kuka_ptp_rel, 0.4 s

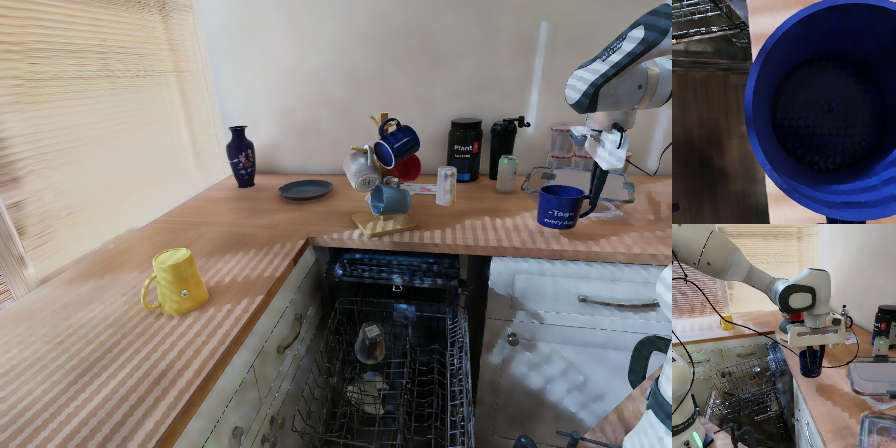R joints -11 -9 -35 -128 -6 123 -35, 348 -371 118, 0 0 -100, 60 -80 0, 13. Camera -60 605 478, 79 -46 -40, -53 -85 -7

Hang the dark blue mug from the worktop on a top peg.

PTP_REL {A1 0.12, A2 1.90, A3 -0.57, A4 2.37, A5 4.34, A6 -1.09, A7 4.51}
GRIP(0.0)
